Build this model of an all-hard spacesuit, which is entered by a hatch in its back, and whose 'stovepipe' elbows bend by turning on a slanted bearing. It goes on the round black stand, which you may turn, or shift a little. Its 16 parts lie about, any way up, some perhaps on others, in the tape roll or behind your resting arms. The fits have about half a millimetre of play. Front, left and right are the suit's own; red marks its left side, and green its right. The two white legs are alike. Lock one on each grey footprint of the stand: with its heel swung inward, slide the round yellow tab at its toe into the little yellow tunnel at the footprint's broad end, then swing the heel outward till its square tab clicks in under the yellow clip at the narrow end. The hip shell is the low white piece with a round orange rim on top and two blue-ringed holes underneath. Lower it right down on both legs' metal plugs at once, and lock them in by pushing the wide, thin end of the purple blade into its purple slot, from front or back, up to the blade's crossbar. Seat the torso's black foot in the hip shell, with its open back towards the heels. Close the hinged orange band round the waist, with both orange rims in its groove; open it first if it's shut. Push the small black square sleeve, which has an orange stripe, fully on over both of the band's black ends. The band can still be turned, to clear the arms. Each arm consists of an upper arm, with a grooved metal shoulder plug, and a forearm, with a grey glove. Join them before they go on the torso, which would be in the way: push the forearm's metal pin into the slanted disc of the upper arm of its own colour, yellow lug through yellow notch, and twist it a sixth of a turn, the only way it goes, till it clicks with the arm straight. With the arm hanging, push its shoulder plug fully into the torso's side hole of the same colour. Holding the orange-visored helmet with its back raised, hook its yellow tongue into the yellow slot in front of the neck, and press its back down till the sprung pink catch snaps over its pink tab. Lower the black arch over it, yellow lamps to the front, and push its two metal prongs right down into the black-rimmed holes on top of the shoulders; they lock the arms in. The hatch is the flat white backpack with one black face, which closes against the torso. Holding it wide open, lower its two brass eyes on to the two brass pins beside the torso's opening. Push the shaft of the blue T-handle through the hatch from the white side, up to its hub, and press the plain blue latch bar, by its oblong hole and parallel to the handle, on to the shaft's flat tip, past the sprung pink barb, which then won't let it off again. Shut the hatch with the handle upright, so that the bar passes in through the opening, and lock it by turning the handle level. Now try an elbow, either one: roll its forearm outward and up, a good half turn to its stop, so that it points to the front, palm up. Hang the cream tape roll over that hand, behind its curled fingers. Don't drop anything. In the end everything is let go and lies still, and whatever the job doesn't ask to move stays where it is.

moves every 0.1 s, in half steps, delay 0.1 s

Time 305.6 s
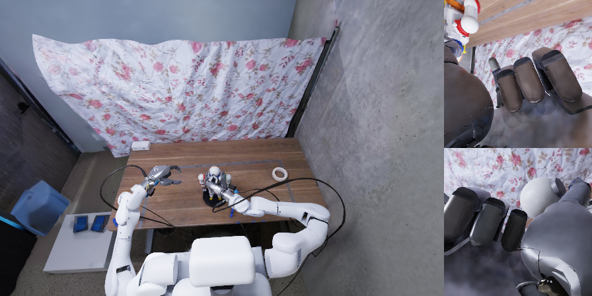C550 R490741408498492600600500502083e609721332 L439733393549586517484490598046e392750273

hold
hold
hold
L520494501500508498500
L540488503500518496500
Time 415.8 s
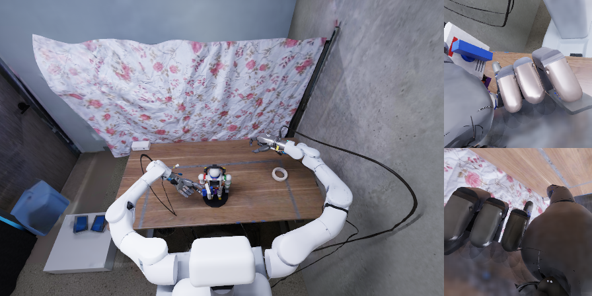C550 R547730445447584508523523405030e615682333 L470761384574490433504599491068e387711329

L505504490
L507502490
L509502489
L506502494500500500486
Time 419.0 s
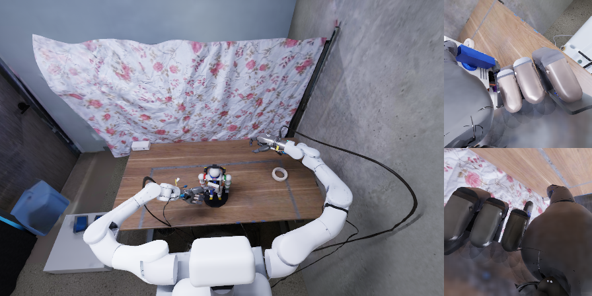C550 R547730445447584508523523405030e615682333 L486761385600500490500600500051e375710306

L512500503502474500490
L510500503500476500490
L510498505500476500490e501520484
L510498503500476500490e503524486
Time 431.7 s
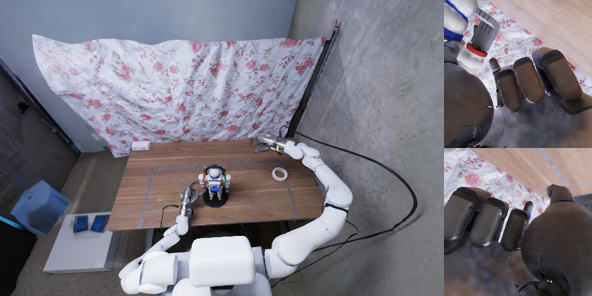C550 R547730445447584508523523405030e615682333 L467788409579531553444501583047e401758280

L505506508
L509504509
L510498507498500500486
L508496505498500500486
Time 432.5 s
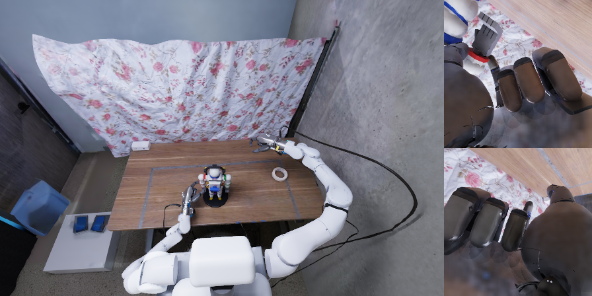C550 R547730445447584508523523405030e615682333 L469788410578532554443501582027e403759280

L500498500500500498476
hold
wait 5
L494498500499510512490
L488498497499520522490
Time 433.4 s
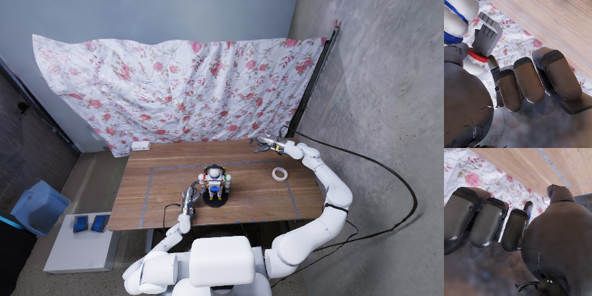C550 R547730445447584508523523405030e615682333 L469788410579534551446501584027e402758280

L482496501498526528490
L484496501498526528490
L484494501498526528490
L486494501498526526490
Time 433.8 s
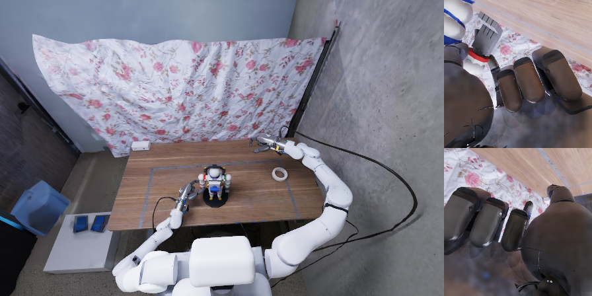C550 R547730445447584508523523405030e615682333 L466788410579550535463494593027e393751284

L486492503500526526490
L484492503500526526490
L484492505498526526490
L486492505498526526490
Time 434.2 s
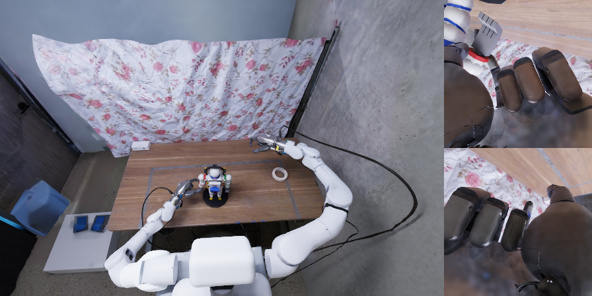C550 R547730445447584508523523405030e615682333 L463788409574564519483490598027e387744289

L492494505501514516514
L496496506502504504508
L500500500500500500505
hold
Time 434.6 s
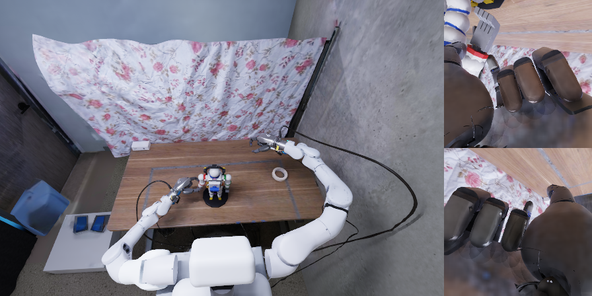C550 R547730445447584508523523405030e615682333 L462786410571569515490489599031e385740292

hold
hold
L496506498498498500515
L492508495498496498515
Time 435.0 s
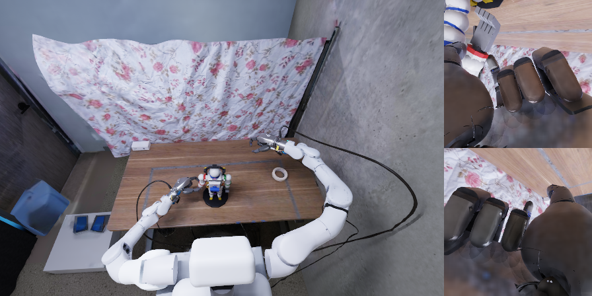C550 R547730445447584508523523405030e615682333 L462787410571569515489489599038e385740291

L496506496504484498507
L498504496510474499500
L507502490512472497500
L507504490512470497500
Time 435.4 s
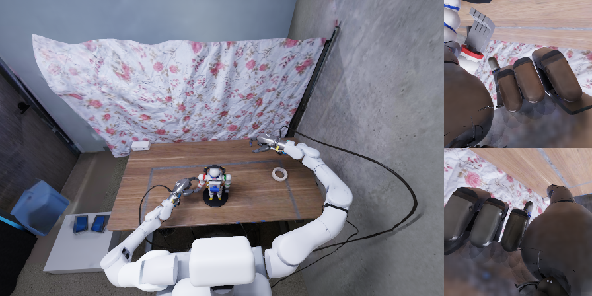C550 R547730445447584508523523405030e615682333 L461787411568567531473483595044e386743286

L509502491512470497500
L509502491510470497500
L509502493510468495500
L509502493512468495500
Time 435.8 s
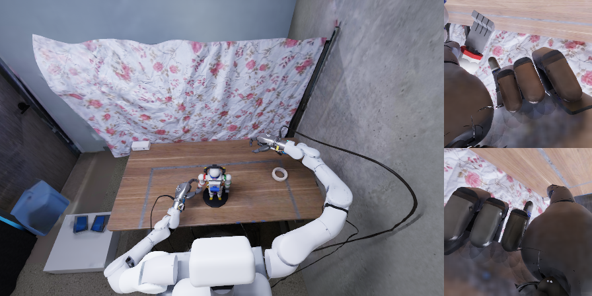C550 R547730445447584508523523405030e615682333 L461787410559562552452475584044e391749279

L511506493510470497500
L511506493510470497500
L508504495506482496500
L508506495e519514489
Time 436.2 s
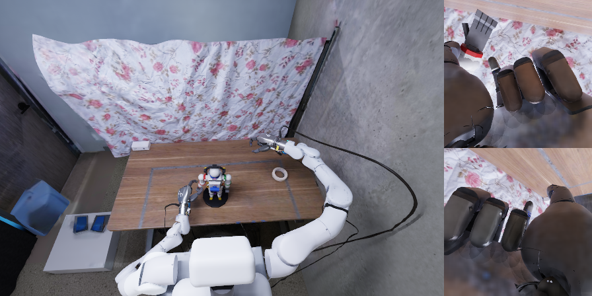C550 R547730445447584508523523405031e615682333 L462787409549556567437470571044e399756276

L498504500
L496502502
hold
hold
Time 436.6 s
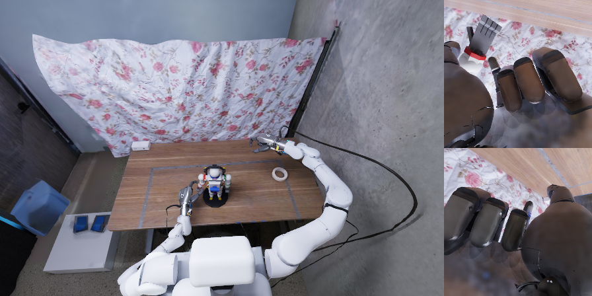C550 R547730445447584508523523405031e615682333 L462787409548556567436470571044e402758275

hold
L504500502502496494487
L508500505503492490487
L508502505503494492485
L506502502500498498490e525514488
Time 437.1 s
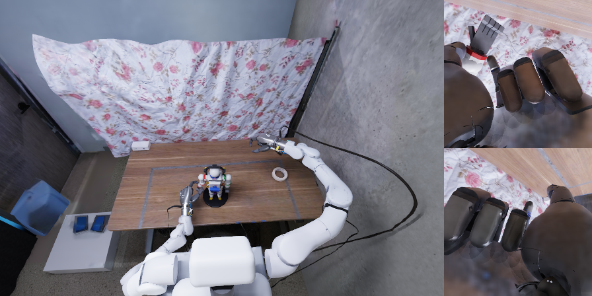C550 R547730445447584508523523405031e615682333 L463787410548553570432472568028e404760274

L502500502500500500474e517510487
L498500498500498498475
L500500498500500500475
L500500500
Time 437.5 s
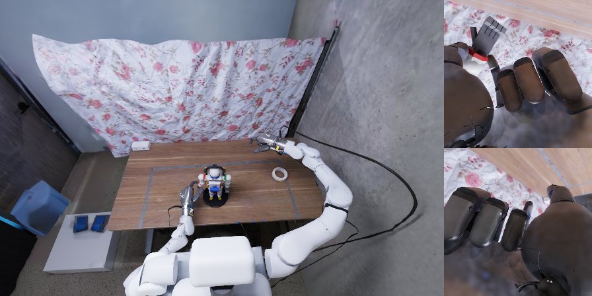C550 R547730445447584508523523405031e615682333 L463787410548553570432472568028e405760273

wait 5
L496498502499510510490
L492496503501520522490
L488492505502526526490
L487492507500526526490
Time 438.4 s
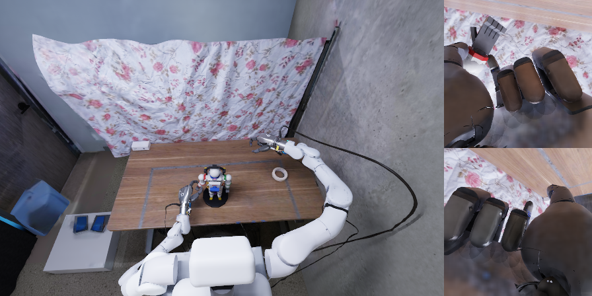C550 R547730445447584508523523405031e615682333 L462787411550559564445465575028e399756276

L487494507500526526490
L489492507500526526490
L489492509500526526490
L489492509500526524490
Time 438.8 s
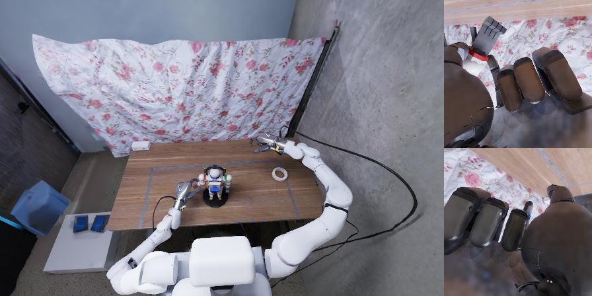C550 R547730445447584508523523405031e615682333 L460785412549568554467457584028e390747281

L491492509500526524490
L493492510500526526490
L493490510500526526490
L493490510500526524490
